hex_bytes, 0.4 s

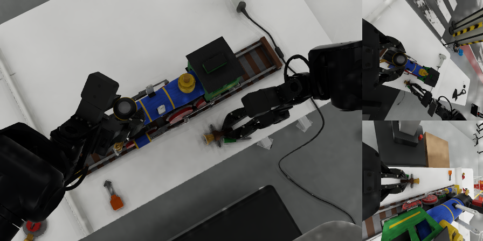R 119 1082 208, -55 80 -22, -38 -1 93, 12. L -111 899 221, 29 81 50, 86 0 -50, 49. Camera 1101, 0 98 21, 100 0 0

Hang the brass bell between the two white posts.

86E80377F80D7FB7CAFFF800800800800800800F0C
